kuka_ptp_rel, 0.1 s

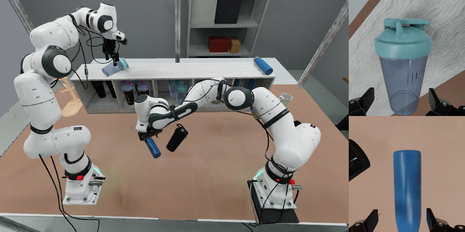R joints 43 61 46 -70 -46 112 -120, 238 175 79, 0 -3 -100, -52 85 -3, 79. L joints 20 21 -41 -77 25 89 21, 633 465 419, -1 20 -98, -65 -75 -15, 87. Camera -441 -3 967, 71 2 -70, 2 -100 -1

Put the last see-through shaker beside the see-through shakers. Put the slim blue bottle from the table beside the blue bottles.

R: PTP_REL {A1 -0.09, A2 0.37, A3 -0.03, A4 -0.01, A5 -0.03, A6 0.40, A7 -0.24}
R: GRIP(78.3)
L: PTP_REL {A1 0.16, A2 -0.01, A3 -0.02, A4 -0.54, A5 0.09, A6 0.40, A7 -0.16}
L: GRIP(87.6)
